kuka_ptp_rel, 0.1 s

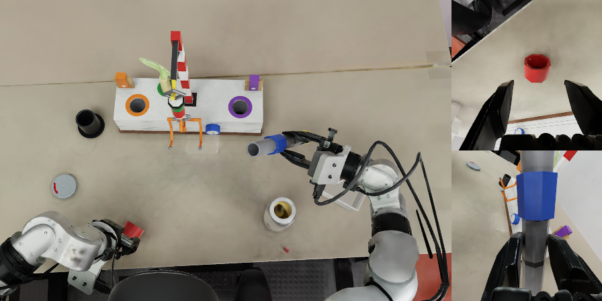R joints -49 -63 70 44 67 -61 56, 333 -156 143, 41 89 -19, 81 -27 52, 26. L joints -29 70 -22 -37 34 -67 -77, 176 138 66, 23 -15 -96, 46 89 -3, 56. Camera 79 -54 924, 29 0 -96, 1 -100 0

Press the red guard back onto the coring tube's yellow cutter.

R: PTP_REL {A1 0.00, A2 -0.30, A3 0.13, A4 -0.52, A5 -0.30, A6 0.10, A7 -0.48}
R: GRIP(0.0)
L: PTP_REL {A1 -0.65, A2 0.38, A3 -1.21, A4 -0.45, A5 0.83, A6 0.54, A7 0.84}
L: GRIP(57.3)
